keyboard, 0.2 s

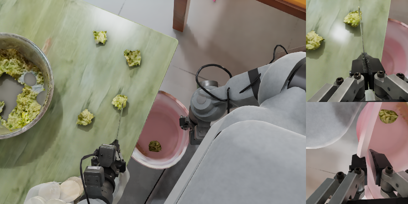R 114 1291 130, -14 99 -9, -99 -14 -2, 11. L -106 1099 69, 12 78 62, 99 -8 -9, 1. Camera 1707, 0 99 17, 100 0 0

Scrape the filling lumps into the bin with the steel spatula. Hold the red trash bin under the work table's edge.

R> d5 w11 x11 L> a22 r2 w21 i1 e2 j1 x1
